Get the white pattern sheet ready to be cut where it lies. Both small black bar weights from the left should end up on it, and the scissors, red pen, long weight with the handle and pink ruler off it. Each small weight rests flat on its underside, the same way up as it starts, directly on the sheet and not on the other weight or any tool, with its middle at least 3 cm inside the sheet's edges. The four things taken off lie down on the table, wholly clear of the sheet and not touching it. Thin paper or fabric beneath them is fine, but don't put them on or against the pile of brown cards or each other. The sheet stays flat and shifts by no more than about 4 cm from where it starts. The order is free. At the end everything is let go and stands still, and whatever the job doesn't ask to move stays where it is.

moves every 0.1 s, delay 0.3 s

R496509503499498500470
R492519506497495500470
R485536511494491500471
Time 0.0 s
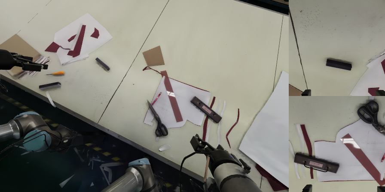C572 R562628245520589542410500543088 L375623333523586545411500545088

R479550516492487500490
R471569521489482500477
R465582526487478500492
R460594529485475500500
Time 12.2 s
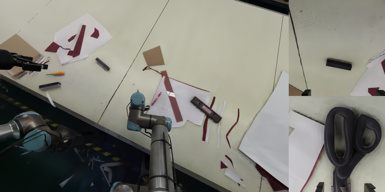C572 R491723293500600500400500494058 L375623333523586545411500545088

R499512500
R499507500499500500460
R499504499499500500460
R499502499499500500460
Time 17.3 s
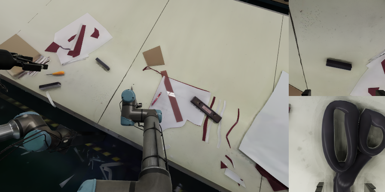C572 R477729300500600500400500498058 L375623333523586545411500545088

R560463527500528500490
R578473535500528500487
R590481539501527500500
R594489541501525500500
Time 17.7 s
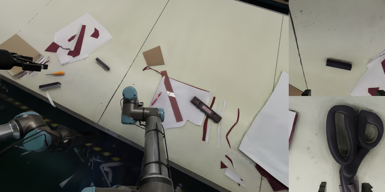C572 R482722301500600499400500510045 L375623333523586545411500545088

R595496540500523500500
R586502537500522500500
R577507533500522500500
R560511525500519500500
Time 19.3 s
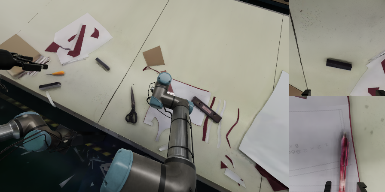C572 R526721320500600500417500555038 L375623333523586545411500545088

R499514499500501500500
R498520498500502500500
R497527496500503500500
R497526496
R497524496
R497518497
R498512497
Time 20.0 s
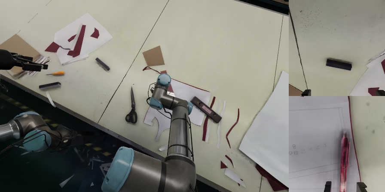C572 R526724320500600500417500556038 L375623333523586545411500545088

R498507498500500500462
R498504498500500500462
R498503499500500500462
R498502499
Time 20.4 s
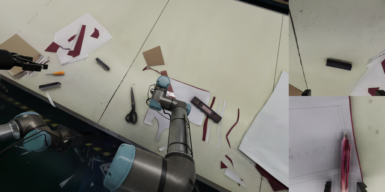C572 R526728320500600500418500557038 L375623333523586545411500545088

R499498499500500500470
R499494499499500500484
R499484499500500500490
R500475500500500500490
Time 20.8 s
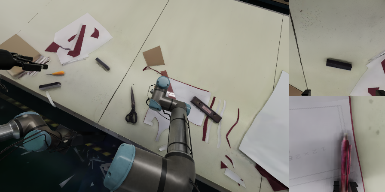C572 R525729319500600500418500557014 L375623333523586545411500545088

R501469501500500500490
R501468502
R501475501
R501482501
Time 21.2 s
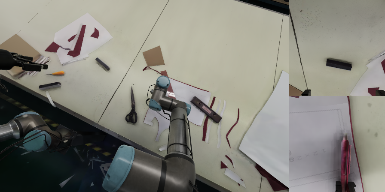C572 R525727319500600500418500557011 L375623333523586545411500545088

R501488501
R501493501
R501495502
R501497502
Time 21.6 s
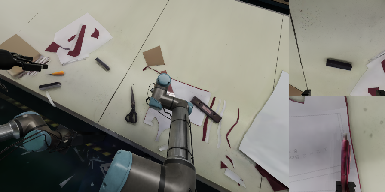C572 R525721319499600499418500557011 L375623333523586545411500545088

R501498501
hold
hold
hold
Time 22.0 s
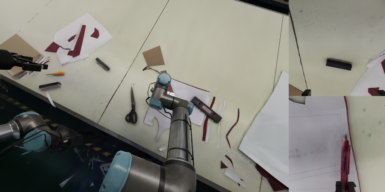C572 R525720319500600500418500557011 L375623333523586545411500545088

hold
R493501503500499500490
R485501506500498500490
R471503511500496500490
R459504516500495500490
R449510519500492500490
R443515522500490500490
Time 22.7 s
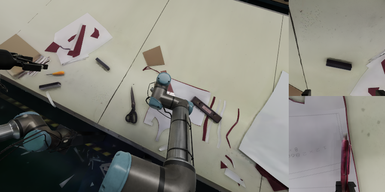C572 R524719320500600500418500557011 L375623333523586545411500545088

R450523519500488500490
R459530516500488500490
R473530510500490500490
R483527506500493500490
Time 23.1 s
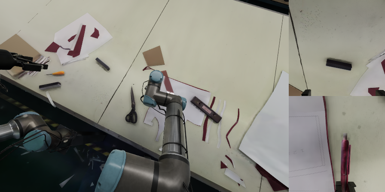C572 R513721324500600500414500552011 L375623333523586545411500545088

R491520503500496500490
R495514501
R497509500499499500528
R498506499499500500528
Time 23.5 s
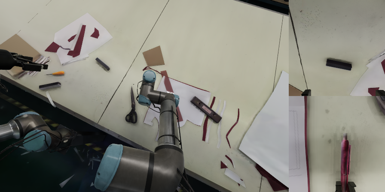C572 R506727327500600500410500544011 L375623333523586545411500545088

R498504498499500500528
R498503499499500500528
R498502499500500500524
R499501499500500500509
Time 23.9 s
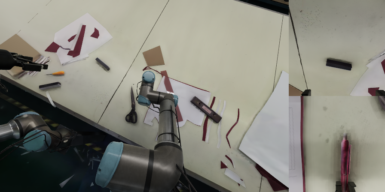C572 R505729328500600500410500543012 L375623333523586545411500545088

hold
hold
hold
hold
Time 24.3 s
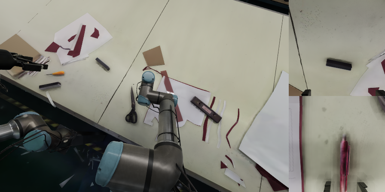C572 R505730327500600500410500543039 L375623333523586545411500545088

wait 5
R500495501 L495507501499502501468
R500491501500499500500 L489515502498504502468
R502486501500495500500 L479528504497508504468
R504481501500491500500 L471540506496511505490
R511478501500486500534 L460554508494515507479
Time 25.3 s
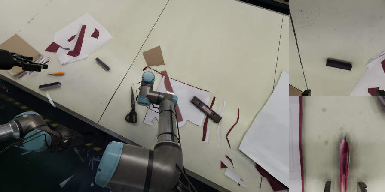C572 R505730327500600500410500543039 L375624333523586545411500545088

R519476501500482500534 L452565510493518509493
R530477501500480500534 L445575511492520510500
R540479501500478500534 L439582512491522511500
R550483502500479500527 L436586512491523511500
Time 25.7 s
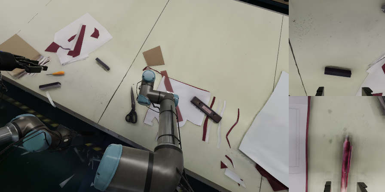C572 R506726327500600500407500537039 L369632335522589540415498553056

R557486502500479500512 L434588512490524511500
R563490502500480500500 L433589512490524511500
R566493502500481500500 L432590512490524511500
R567496501500483500500 L432590512490525511500
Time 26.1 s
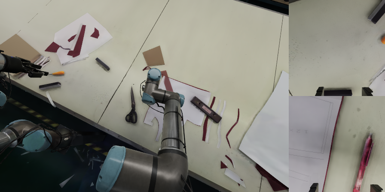C572 R514721327500600500402500521073 L355651338520593530426494567056

R567499501500484500500 L432591512490525511500
R563502501500485500500 L432591512491523511500
R560504501500485500500 L432591511492521510500
R554505501500485500500 L435588511492519509500
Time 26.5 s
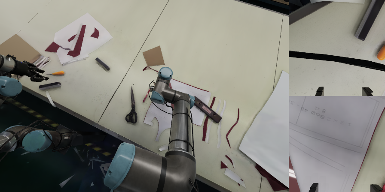C572 R530719328500600500400500505073 L339673341516597519442494581056

R549507501500484500500 L437585510493518509500
R540508500500484500500 L445577509493517508500
R533509500500484500500 L451569508493517508500
R524511500500488500500 L462556505494516508500
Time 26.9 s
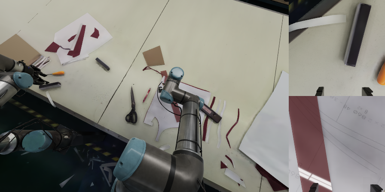C572 R544719328500600500400500492073 L323694345510599509458496591056

R518511501500491500500 L472545504494514507500
R511509501500495500500 L482530502496510505500
R507507501 L489518501497507503500
R504505501 L494510501498504502500
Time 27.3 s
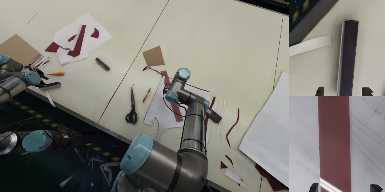C572 R552721328500600500402500479073 L311711347504600503472498596056

R502503501 L497504501
R501502501 L498502501
hold
hold
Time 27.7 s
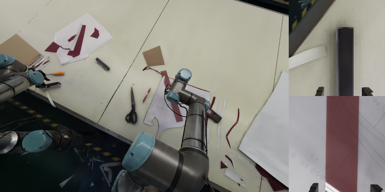C572 R554722328500600500403500476073 L308717347501600500478500598056

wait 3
R500503500 L498506501
R501507500 L496513502501499500500
R501513500 L492519501
R501517500 L489524500501498500500
R500519499 L487525498
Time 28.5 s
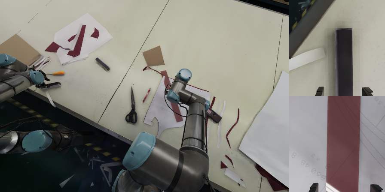C572 R555723328500600500403500476073 L307718347500600499479501598056

R499520499 L487525497
R499517499 L489522497
R499514499 L491520497
R499510499 L494515498
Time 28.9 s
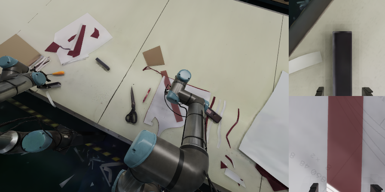C572 R555726328500600500403500476073 L305723348500600500478500598056

R499507499 L496510499
R499505499 L498506499
R499503499 L499503499
R499502499499499500469 L500502499500500500460
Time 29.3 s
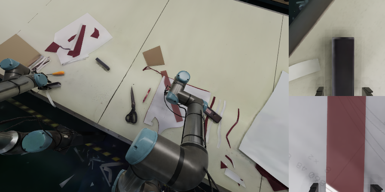C572 R555730328500600500403500476073 L303727347500600500477500597056

R499501499499499500469 L500501499500500500460
R500500499500499500468 L500501499500500500460
hold
R500499500500500500476 L500500500500500500462
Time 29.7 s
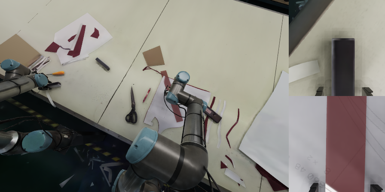C572 R555731328500600500403500476073 L302728347500600500477500597056

R499497498500500500489 L500500500500500500477
R499496498500500500489 L501497498500500500478
R499496498500500500489 L501497499500500500478
R500497499 L501497499
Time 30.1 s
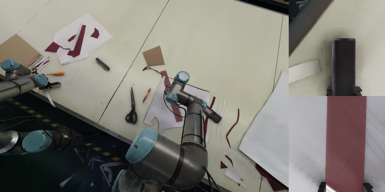C572 R555731328500600500403500475052 L302728347500600500477500597030

R500497500 L500497500
R500497500 L500497501
R500498500 L500498501
R500494500 L500495501
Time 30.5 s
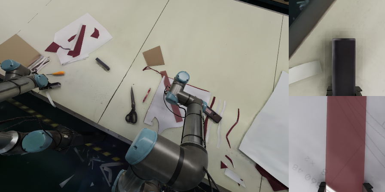C572 R554730328500600500403500475052 L302728346500600500477500597030

R500491500 L500493501
R500483500 L500488501
R501475501 L500484501
R501462501 L500478501
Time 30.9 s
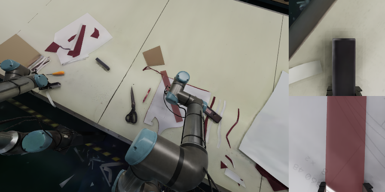C572 R554729328500600500403500475052 L302728346500600500477500597030

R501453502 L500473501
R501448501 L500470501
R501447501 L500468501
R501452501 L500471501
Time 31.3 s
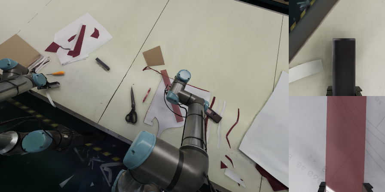C572 R554724327500600500403500475052 L302724346500600500477500597030

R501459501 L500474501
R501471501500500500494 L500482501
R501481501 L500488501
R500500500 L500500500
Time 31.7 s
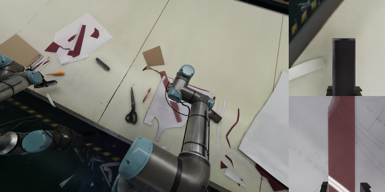C572 R554712327500600500403500475045 L302717346500600500477500597030

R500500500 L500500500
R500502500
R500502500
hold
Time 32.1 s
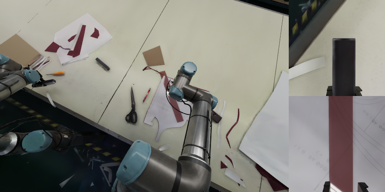C572 R554707327500600500403500475041 L302714346500600500477500597030

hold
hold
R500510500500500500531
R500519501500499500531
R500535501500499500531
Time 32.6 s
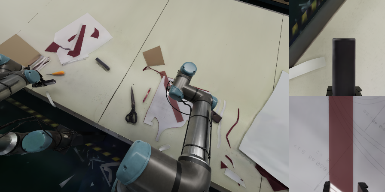C572 R554707327500600500403500475041 L302714346500600500477500597030

R500548502500498500531
R500553502500498500524
R499554502500498500509
R499548501
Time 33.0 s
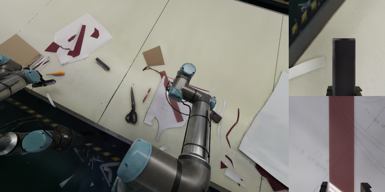C572 R554711328500600500403500475056 L302714346500600500477500597030

R499541500
R499534500
R499528500
R499520500
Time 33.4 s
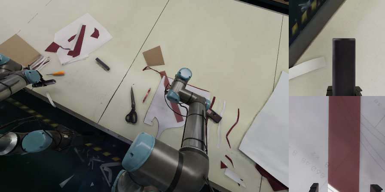C572 R554723328500600500404500474073 L302714346500600500477500597030

R499514500
R500508500
R500505500
R500503499
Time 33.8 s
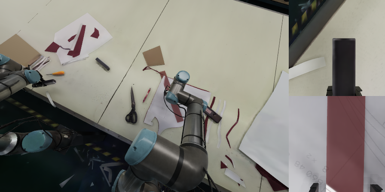C572 R554729328500600500404500473073 L302714346500600500477500597030

R500502499
R500502499
hold
hold
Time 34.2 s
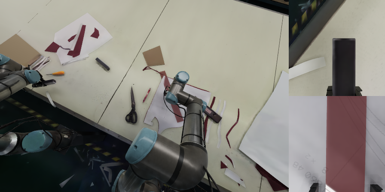C572 R554731328500600500404500473073 L302714346500600500477500597030

hold
hold
hold
hold
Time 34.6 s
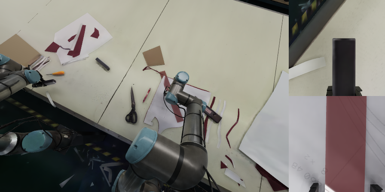C572 R554731328500600500404500473073 L302714346500600500477500597030

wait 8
R500502500
R500502500
R500503501
R500503501
R499504500
R499503500
R499503500
R499502500
R499502500
R499502500
R499502500
R499502500
hold
hold
hold
hold
hold
R499501500
R499499500
R499497499
R499497499500499500469
R499497499500499500469
R499497499500499500469
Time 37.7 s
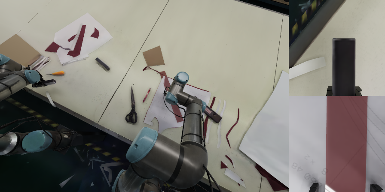C572 R554732328500600500404500473073 L302714346500600500477500597030

R499498500
R500499500500500500473
R498498498499500500485
R497496497499500500489
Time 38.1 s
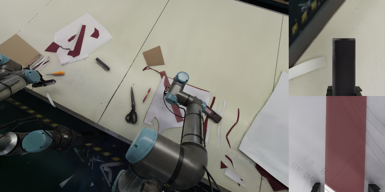C572 R554731328500600500404500473062 L302714346500600500477500597030

R497496497499500500489
R497497498500500500489
R498497499
R499497500
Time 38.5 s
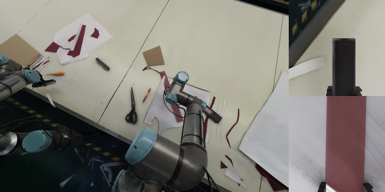C572 R553731328500600500404500473052 L302714346500600500477500597030

R499498500
R499498501
R499495501
R499493501
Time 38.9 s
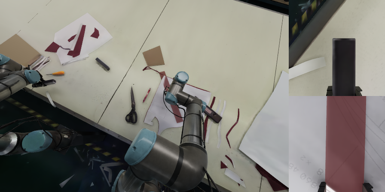C572 R553730327500600500404499473052 L302714346500600500477500597030

R500488500
R500483500
R500474500
R501467501
R501460501
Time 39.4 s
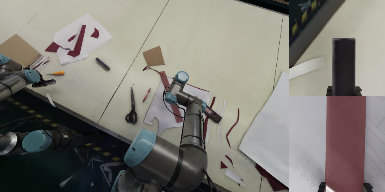C572 R553729327500600500404500473052 L302714346500600500477500597030

R501455501
R501454501
R501455501
R501460501
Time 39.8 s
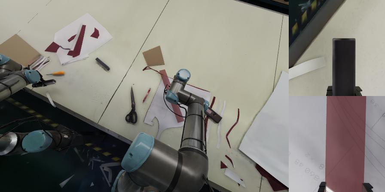C572 R553722327500600500404500473052 L302714346500600500477500597030

R501465501
R501475501
R500483501
R500490500
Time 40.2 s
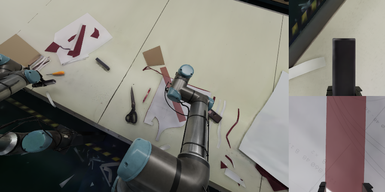C572 R553711327500600500404500473052 L302714346500600500477500597030

R500495500
R500497500
R501498501
hold
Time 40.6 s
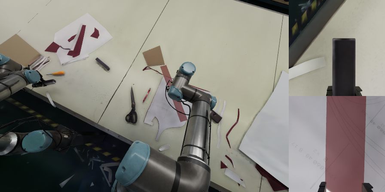C572 R553707327500600500404500473052 L302714346500600500477500597030

hold
hold
hold
hold
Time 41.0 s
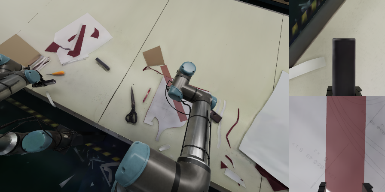C572 R553706327500600500404500473052 L302714346500600500477500597030

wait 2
R505502499 L508500499
R511502498 L516500499
R521501497 L531500497
R529500496 L543500496
R539500495 L560500495
R546500494 L574500493
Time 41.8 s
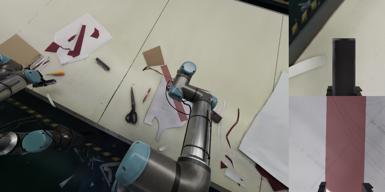C572 R554706327500600500404500473052 L304714346500600500478500597030

R556500493 L589500492
R563500492 L601501491
R572499491500501500490 L609501490
R579499491 L614501489
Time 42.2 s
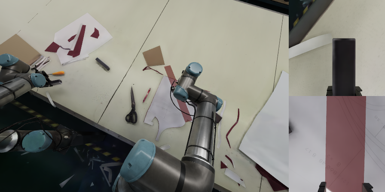C572 R562706326500600500404500473052 L317714345500600500478500597030

R584499490 L616501488
R587499489 L617500488
R588500489 L618500488
R589500488500501500490 L618500487
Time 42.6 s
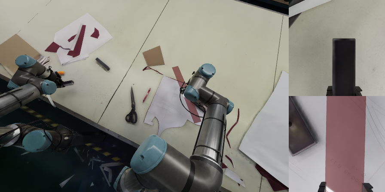C572 R579706325500600500404500473052 L343714343500600500478500597030

R589500488 L619500488
R589500488 L619501488
R590500488 L619501488
R590500489500501499490 L619501488
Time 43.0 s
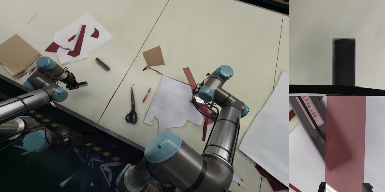C572 R600706322500600500404500473052 L371714341500600500478500597030

R590500489 L619501488
R590501488 L620501488
R589506488 L620501488
R588512488499501500490 L620501488
